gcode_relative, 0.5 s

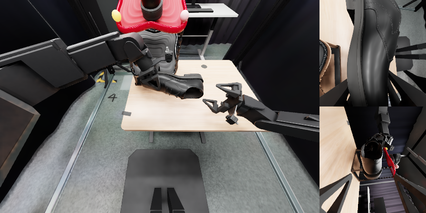R 465 -200 138, 40 91 11, -1 -12 99, 99. L 513 32 153, -17 -47 -87, -98 8 15, 50. Base. Camera 218 27 449, 51 0 -86, -1 -100 0

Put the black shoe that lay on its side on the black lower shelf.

T1 G91 G1 X10.1 Y48.2 Z-8.4 A1.1 B-0.6 C1.8 S100.0
T2 G91 G1 X0.1 Y-0.1 Z0.4 A-0.1 B0.0 C0.0 S11.4
M100 (base) 0.0 0.0 0.1
